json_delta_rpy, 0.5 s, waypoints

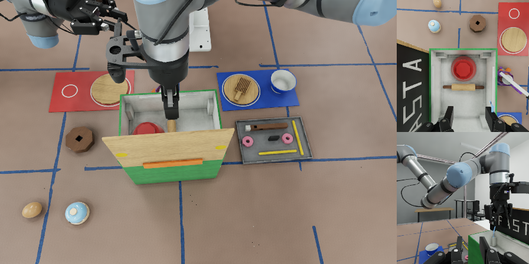R 335 -138 348, 43 90 0, 90 -43 0, 34. L 541 -17 306, 2 0 -100, -100 -3 -2, 62. Camera 844 2 810, -41 7 -91, 6 100 4

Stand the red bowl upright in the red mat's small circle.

{"right": {"position": {"x": -0.1, "y": -0.2, "z": 0.3}, "rotation": {"roll": -0.2, "pitch": -0.1, "yaw": -0.1}}, "left": {"position": {"x": 12.7, "y": -20.0, "z": 9.8}, "rotation": {"roll": -0.1, "pitch": 0.8, "yaw": 0.0}, "grip": 0.70}}
